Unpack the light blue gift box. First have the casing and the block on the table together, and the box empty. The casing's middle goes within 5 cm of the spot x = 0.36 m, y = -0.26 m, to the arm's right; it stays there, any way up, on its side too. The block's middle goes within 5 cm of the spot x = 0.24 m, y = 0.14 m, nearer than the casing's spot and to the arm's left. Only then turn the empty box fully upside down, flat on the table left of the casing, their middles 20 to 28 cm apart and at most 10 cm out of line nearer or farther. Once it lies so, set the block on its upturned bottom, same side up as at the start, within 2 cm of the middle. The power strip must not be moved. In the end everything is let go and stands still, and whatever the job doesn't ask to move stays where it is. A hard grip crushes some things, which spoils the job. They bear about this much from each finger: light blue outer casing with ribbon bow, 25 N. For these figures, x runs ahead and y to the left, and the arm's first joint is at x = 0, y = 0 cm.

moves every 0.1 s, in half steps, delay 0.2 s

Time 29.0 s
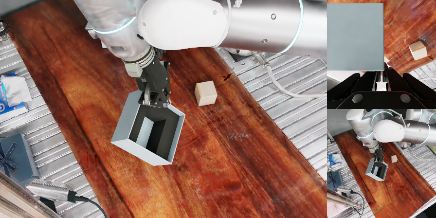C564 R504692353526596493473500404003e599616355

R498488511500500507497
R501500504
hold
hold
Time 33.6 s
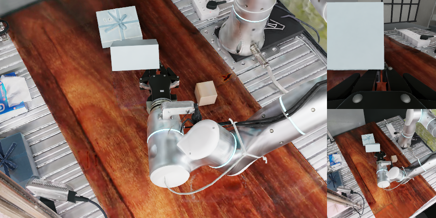C564 R498731408492526596400500491003e605636350

R502522499
R502522499
R500520500
R500516500
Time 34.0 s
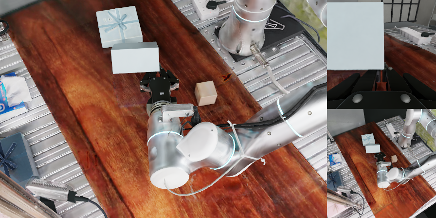C564 R498735408492526596400500491003e604639349

R501512502500500500540
R503508501500500500540
R503506501500500500540
R502504499500500500540
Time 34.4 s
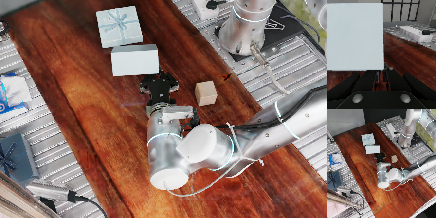C564 R498737408491526596400500491018e603640349

R503504493497500499540
R502504489494500499538
R503504479492500498524
R504504473489500498511
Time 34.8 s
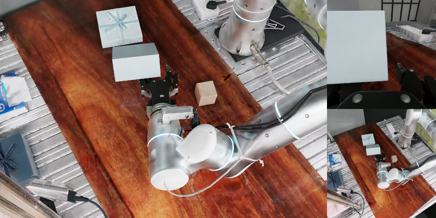C564 R498738407491527596400500491071e603640349

R502504470487500499500
R502502470487500499500
R503504472487500499500
R501506473487498499500
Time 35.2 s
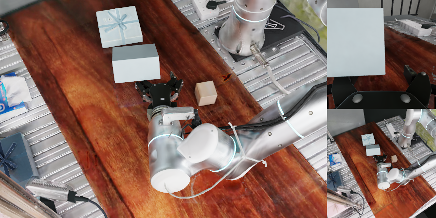C564 R499739403492534594400500491082e604636349

R502508474487498499500
R505510478487500499500
R503512479487502499500
R501512480487502499500
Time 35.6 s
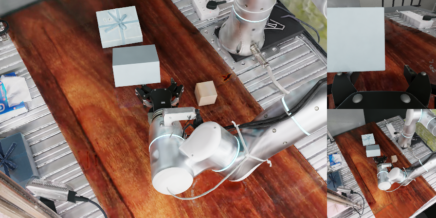C564 R499742397491543590400500490082e604632350

R501512480487500499500
R501512480487500499500
R502514482487500499500
R502514482489500498500
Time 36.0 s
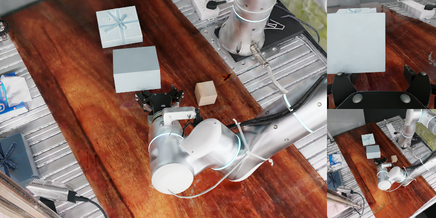C564 R499745393492550586400500491082e604629351

R503512483492500498500
R502512482490500499500
R503508476492500498500
R505500475
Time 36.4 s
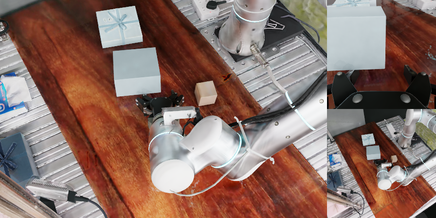C564 R499748389492557582400500491082e604627351

R505500471
R504502469
R502500474
R501500480
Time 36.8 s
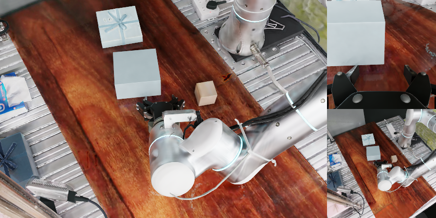C564 R500748384493558581400500491082e603626351

R502488484496500501500
R503478483493500500500
R503462483479500497500
R500454486466500496500
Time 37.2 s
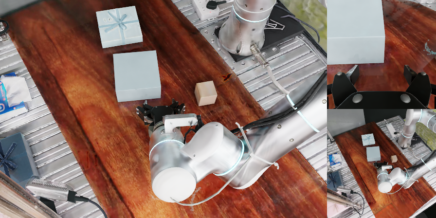C564 R501746380492560580400500491082e604621353

R500442493463504498500
R503444498465504497500
R506450494465504497500
R508452490465504497500
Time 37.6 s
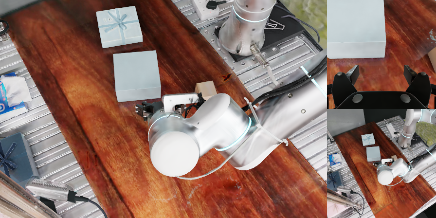C564 R500738375493578562401500489082e607606361

R506452487465502497500
R506454484463502495500
R505472497479504497500
R504488509494504499500
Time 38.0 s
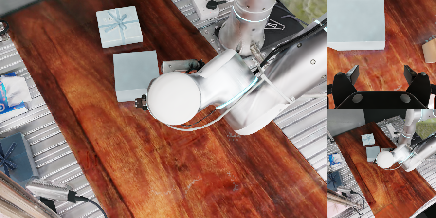C564 R501729370496592540401500489082e609591371

R506500506
R504500499
hold
hold
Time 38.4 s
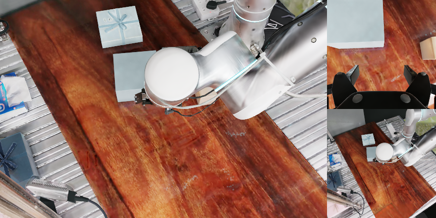C564 R501728371496593538400500491082e610586377

R512500500497498499500e509494511
R536502500490496499500e532484534
R568504508480492499500e558470567
R593508525474490498500e572458599
R607512547471492495500e571452623
R612516565471494493500e560450635
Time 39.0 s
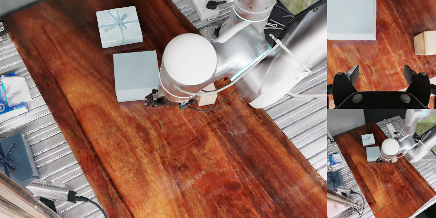C564 R513729368495597524401499484082e618581388

R603520583474496493500e541452636
R589522588480498494500e522458624
R569522586487502494500e507468598
R542516561494502494500e500480558
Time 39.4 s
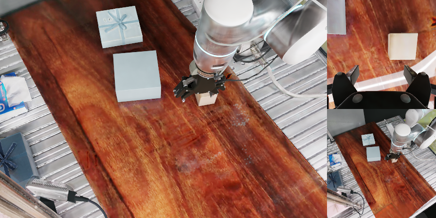C564 R533732378498600503402498479082e627573410

R516508535e497492521
R501502509
hold
hold
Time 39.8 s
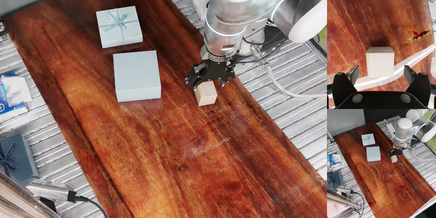C564 R539734386500600501402500480082e628570420

hold
R497510499
R498520501
R498526501
R500526500
R500522500
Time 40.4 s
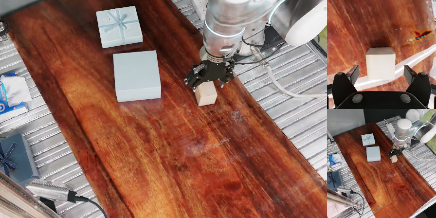C564 R539737386500600500402500481082e628571416

R502518499
R501512497500498500460e514520481
R499508498500498500460e515518486
R494502499501500502460
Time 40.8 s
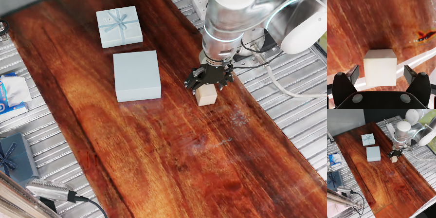C564 R539741386501600500402501480080e629574410

R496500498500500500478
R499500498500500500483
R499500498500500500483
R499494498500500500483
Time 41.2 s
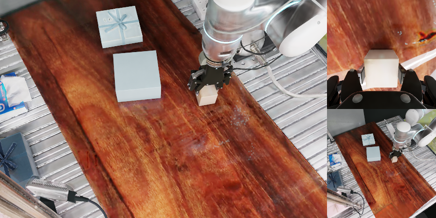C564 R539741386500600500402501480057e630576409

R499488498
R499470498
R500456500
R489440502
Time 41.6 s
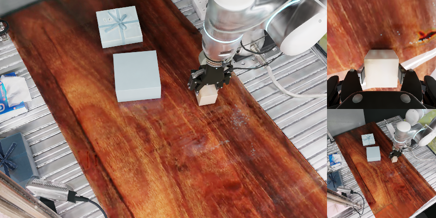C564 R539739386500600501402500480057e630574413

R476428506
R459418507e493480577
R448414508e500492558
R457442500495504503490
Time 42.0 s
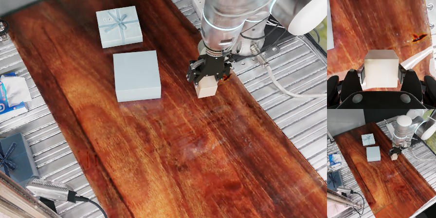C564 R536726388501600502402502478057e628568427

R477476491495504503490
R497496499
hold
hold
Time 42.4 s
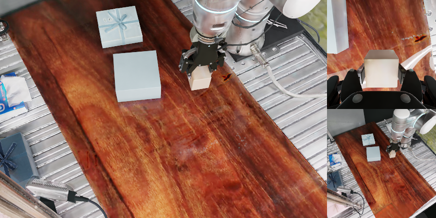C564 R530719388500600500402500480057e628567432

hold
R493494500e491494504
R473480499498496501490e469478515
R448464498497490502490e439460531
R427456498494488502490e410448545
R408456503493488500490e382442554
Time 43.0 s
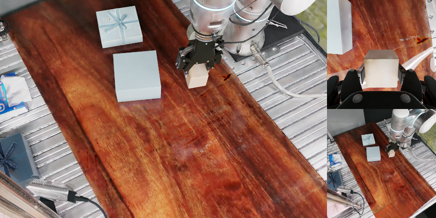C564 R524715389498600500403498476057e621564436

R396468513494488499490e358444557
R392486521496488498490e342452558
R396508528497486495490e335466555
R405528534498486494490e337480547
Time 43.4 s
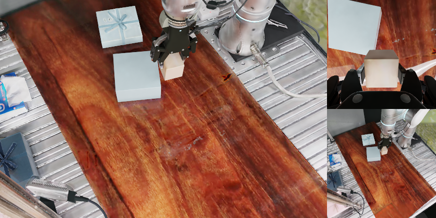C564 R503707392495600499406495465057e597555445

R417544538500488493490e348494538
R433554537503490493490e364504527
R457550526502492492490e394508521
R478534514501494494490e434508510
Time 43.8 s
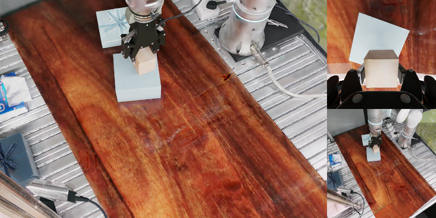C564 R484713399498600499411498455057e571551453

R489516505e472504504
R497504499
hold
hold
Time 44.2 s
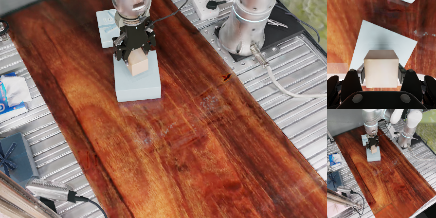C564 R481718400500600500412500453057e559552455

hold
R500510500
R500520500
R506524501
R507520503
R504514502
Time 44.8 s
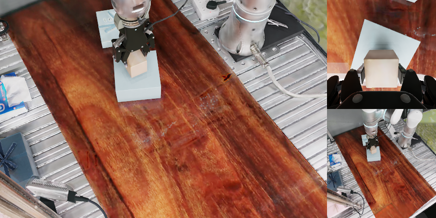C564 R481720400500600500412499453057e557553455

R502512503
R504510502500500500528
R504508502500500500528
R504504502502500499528
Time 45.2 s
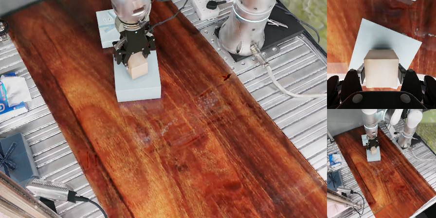C564 R481722400500600500412499452057e555553455

R503502501502500499517
R500496500
R500490500
R500472500
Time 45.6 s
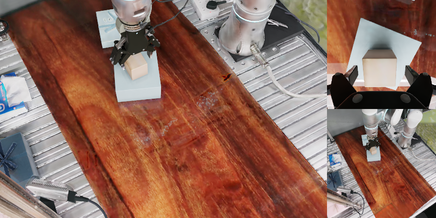C564 R482722400500600500412500452085e556553455

R498458497
R492438491
R492426491
R488410489
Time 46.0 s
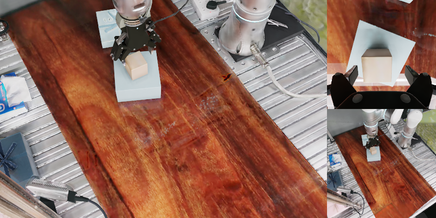C564 R483716401502600501412502453085e563552454

R486400490
R483432489
R482468490
R499496498
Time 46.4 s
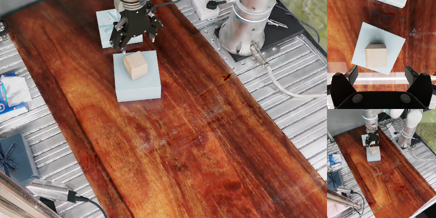C564 R481701400500600500412500453085e576551452

hold
hold
hold
hold
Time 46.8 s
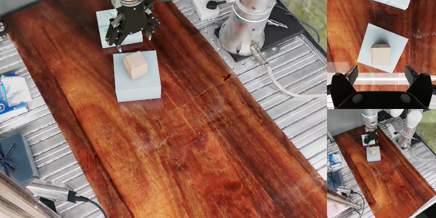C564 R481700400500600500412500453085e578551451

hold
hold
hold
hold
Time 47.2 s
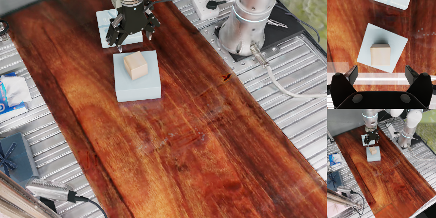C564 R481700400500600500412500452085e578551451

hold
hold
hold
hold
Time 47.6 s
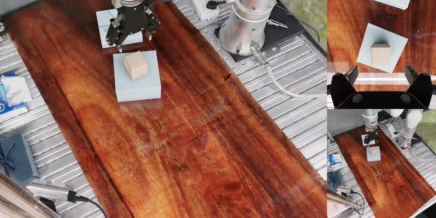C564 R481700400500600500412500452085e578551451

done
